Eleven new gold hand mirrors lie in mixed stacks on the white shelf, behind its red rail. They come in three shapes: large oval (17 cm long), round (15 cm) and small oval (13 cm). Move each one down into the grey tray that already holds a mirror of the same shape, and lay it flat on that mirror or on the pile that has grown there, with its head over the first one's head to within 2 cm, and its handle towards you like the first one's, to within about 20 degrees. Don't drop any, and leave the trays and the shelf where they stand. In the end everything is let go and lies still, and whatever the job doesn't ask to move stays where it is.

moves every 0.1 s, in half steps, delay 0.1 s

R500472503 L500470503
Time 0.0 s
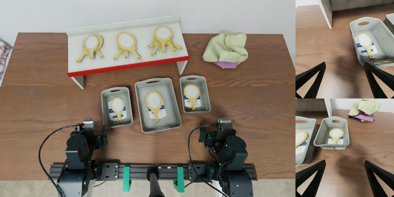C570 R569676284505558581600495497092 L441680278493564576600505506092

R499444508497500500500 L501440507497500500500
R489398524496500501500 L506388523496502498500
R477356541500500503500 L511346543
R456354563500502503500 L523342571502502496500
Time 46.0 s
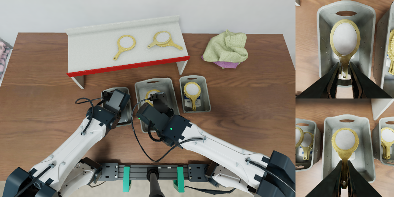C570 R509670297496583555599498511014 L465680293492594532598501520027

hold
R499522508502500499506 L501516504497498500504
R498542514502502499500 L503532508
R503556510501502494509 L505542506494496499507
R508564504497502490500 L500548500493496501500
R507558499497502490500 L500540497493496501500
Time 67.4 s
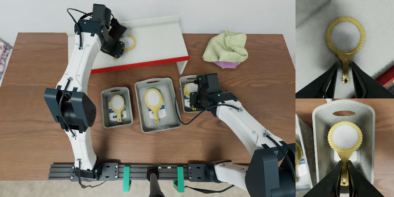C570 R557685315502593536600498499017 L466656359520592535589498454032

R503536488489500499500 L502506496
R503524488492500499500 L502506496497500500495
R503520490492500499500 L502506496
R503520490492500499500 L502506496497500500472
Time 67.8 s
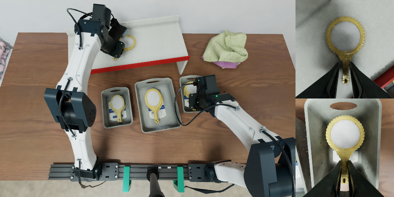C570 R557687314502594535600498499017 L466656359520592535589498454026

R503518490492500499500 L502506496497500500474
R501516492494500499523 L500474497507500499483
R502512493494500499523 L500442497516500498483
R500478503507500502511 L509396493528498496483
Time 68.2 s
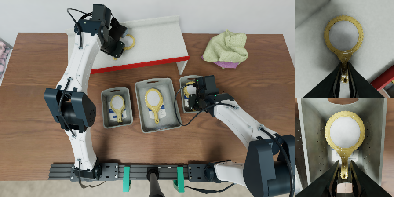C570 R557689313502595532600498499033 L466656359520592535588498453017

R498448514518500504500 L517352486538496496490
R510396513528512503500 L554342455525492496490
R522356508532524502500 L590356429509486498490
R555354482522538495507 L624396415500482500490
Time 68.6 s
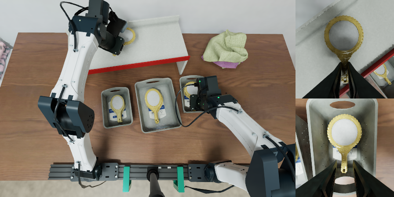C570 R558681310503593536600498496039 L472641353520590539589499455017

R581362467511548491507 L631428417503478500490
R604390441517556492519 L620454413503470500490
R614408431528558491516 L610450410507464499490
R618420414535556490521 L604448405510462500490
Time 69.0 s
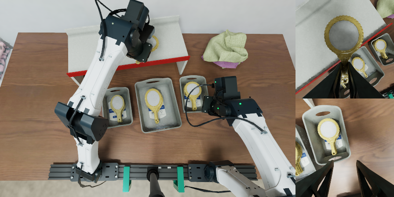C570 R572664300517591537595495470061 L498638339518592536591498459017

R619442396527556489515 L602450404512462499490
R615452394523552490520 L602454409512462499490
R608454397521548488513 L605450417513462494490
R587462413517534489509 L612478435515462490490
